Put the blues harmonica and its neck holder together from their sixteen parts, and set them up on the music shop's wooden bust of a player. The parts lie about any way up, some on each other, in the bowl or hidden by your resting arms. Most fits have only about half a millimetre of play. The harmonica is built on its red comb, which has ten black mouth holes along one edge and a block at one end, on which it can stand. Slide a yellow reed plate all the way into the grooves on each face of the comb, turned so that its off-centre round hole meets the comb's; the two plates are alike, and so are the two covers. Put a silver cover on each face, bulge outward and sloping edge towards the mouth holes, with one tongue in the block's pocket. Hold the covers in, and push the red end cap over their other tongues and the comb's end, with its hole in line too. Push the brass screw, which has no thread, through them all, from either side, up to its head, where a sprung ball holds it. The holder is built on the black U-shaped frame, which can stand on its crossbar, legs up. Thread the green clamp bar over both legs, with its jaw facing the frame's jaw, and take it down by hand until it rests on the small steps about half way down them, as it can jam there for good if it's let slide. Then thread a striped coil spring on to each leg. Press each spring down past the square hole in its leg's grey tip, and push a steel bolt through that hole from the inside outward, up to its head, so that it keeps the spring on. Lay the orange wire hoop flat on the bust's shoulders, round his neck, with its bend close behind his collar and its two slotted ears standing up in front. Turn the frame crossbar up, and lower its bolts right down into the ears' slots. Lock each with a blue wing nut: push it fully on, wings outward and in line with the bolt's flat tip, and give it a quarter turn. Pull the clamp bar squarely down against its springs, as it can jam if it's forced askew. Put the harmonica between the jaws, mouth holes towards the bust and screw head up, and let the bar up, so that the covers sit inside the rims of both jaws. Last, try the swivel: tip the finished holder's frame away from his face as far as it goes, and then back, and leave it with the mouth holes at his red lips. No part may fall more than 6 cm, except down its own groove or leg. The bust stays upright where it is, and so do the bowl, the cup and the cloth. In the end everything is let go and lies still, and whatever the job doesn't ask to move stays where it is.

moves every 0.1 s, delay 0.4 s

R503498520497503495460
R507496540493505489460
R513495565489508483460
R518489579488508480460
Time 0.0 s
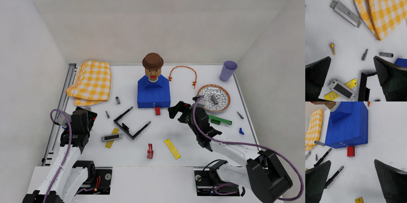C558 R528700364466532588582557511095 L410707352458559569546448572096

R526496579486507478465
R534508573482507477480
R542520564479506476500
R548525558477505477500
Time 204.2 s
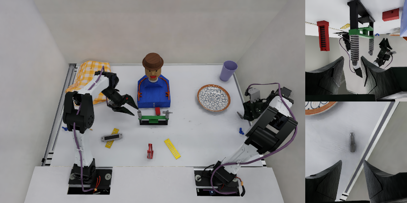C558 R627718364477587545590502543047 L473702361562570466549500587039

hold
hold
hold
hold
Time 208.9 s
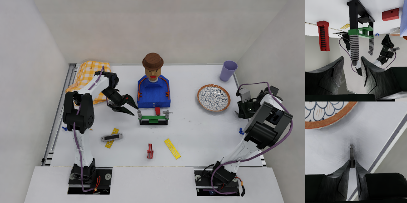C558 R619724370473588539587505548011 L473702361562570466549499587039

R419463520503483500490
R419465516504483500490
R419468513504483501490
R418471506504483501490
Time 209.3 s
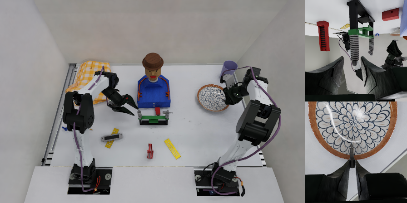C558 R596711383465588533574504567011 L473702361562570466549499587039

R418473502504483501490
R418476495503483501490
R418477490503483502490
R419478485503484502490
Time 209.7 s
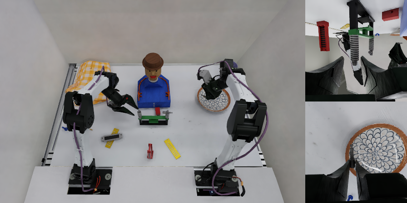C558 R568705387459588525558504582012 L473702361562570466549499587039

R420478480503484502490
R422478474503484502490
R423477470503484503490
R427478465503484503490
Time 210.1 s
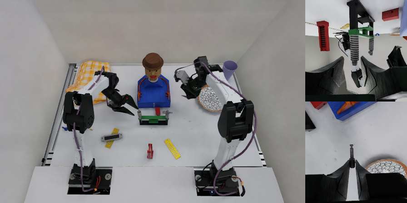C558 R540701384454588515538504592012 L473702361562570466549499587039

R430478462503484503490
R439480463503486503490
R447482465502488503490
R465494480502493503490
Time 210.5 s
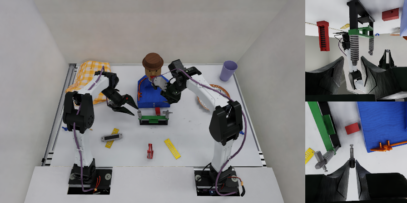C558 R514699373452587505518504598012 L473702361562570466549499587039

R477506493502498503490
R489506505503501503490
R493504509503502503490
R494496511503502504490
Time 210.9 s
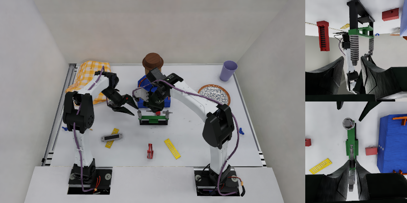C558 R495697359452587496499504600012 L473702361562570466549499587039

R493492510504501505490
R494492509503501505490
R495493509503501504490
R496493507502501504490
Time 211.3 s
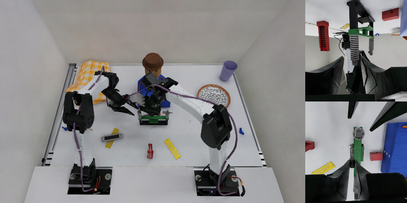C558 R492700356453588495498505600012 L473702361562570466549499587039

R497494506502501503490
R498494504
R498495502
R499495501
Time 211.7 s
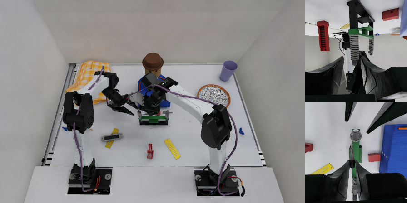C558 R491700357451587496498503600012 L473702361562570466549499587039

R500496500
R500496500
R500496500
R500496500
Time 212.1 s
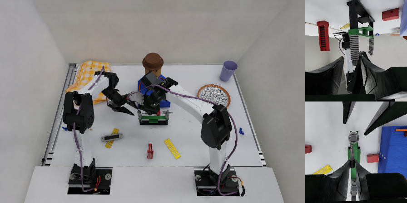C558 R490700358450587498498502600012 L473702361562570466549499587039

R500496500
R500496500
R500496500
R500496499
R499496499
R499496499
R500497500
R500497500
R500498500
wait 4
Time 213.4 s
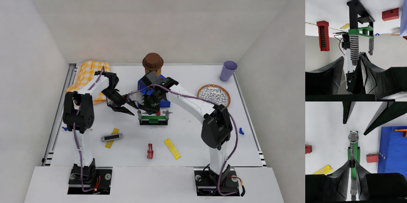C558 R490699358449586498498502600012 L473702361562570466549499587039

L502502502500502500495
L504504504499503501495
L504503505499503501500
L503503505499503501500
L504508502498503501500
L504513499497502501500
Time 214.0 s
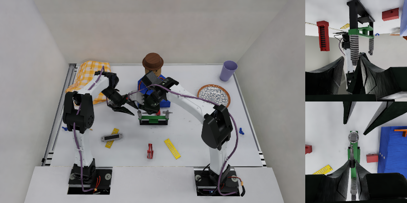C558 R490699358449586498498501600012 L473702361562570466549499587037

L505515499497502501500
L506517498497502501500
L506518498497502501500
L507520498497501501500
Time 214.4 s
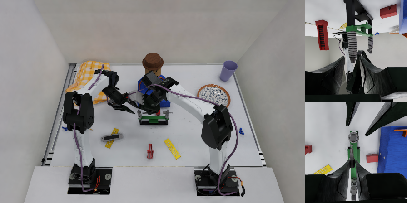C558 R490699358449586498498501600012 L474700362563571467549497587035

L507520498497501501500
L507520498497500501500
L507519498496500501500
L507518499496500501500
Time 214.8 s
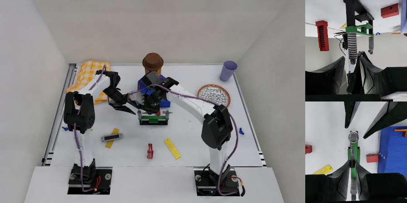C558 R490699358449586498498501600012 L475701361562571466551496586035

L508517499497499501500
L508517499497499501500
L506516499496499501500
L505512501497499501500
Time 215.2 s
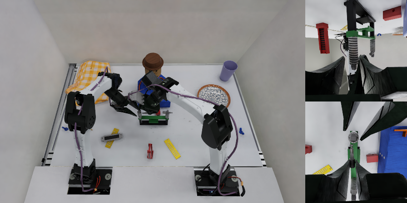C558 R490699358449586498498501600012 L476703360562571466552497586035

L503510502
L503510501
L503510500497500501500
L503510500497500501500
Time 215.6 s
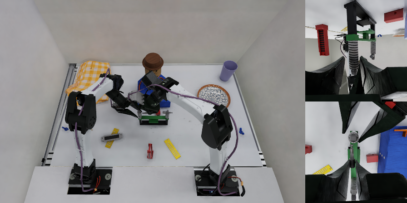C558 R490699358449586498498501600012 L478705359561571465552497586035

L502510500497500501500
L501509500
L500506500
L500502500
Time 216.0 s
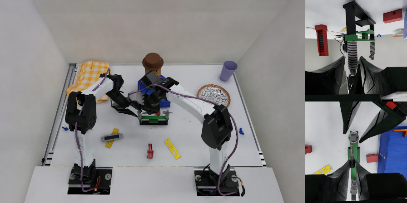C558 R490699358449586498498501600012 L478705359562571466551497586035

hold
hold
L500500500500500500465
L500499500500500500465
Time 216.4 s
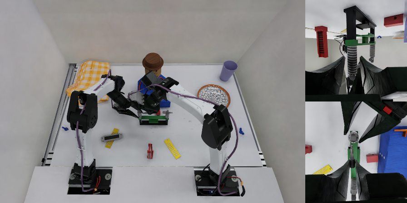C558 R490699358449586498498501600012 L478708359561571464551500586035

L500499500500500500479
L500500500500500500481
L500500500500500500481
L500500500500500500481
